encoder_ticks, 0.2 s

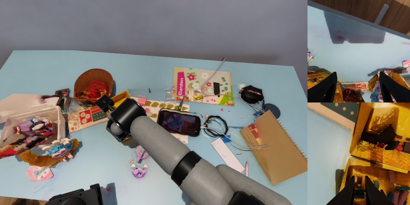R joints -32 -22 -41 -48 8 62 -10, 502 149 21, 22 26 -94, 75 -66 -1, 14. L joints -80 71 -114 -124 -63 2 -43, 287 215 100, 34 8 -94, -25 97 0, 57. Camera 277 49 597, 49 -2 -87, -2 -100 1
1681,1799,1583,1503,2141,2751,1938,14,1143,2859,748,636,1335,2066,1561,57

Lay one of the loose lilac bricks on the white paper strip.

1683,1789,1591,1520,2131,2741,1939,14,1143,2859,748,636,1335,2066,1561,59
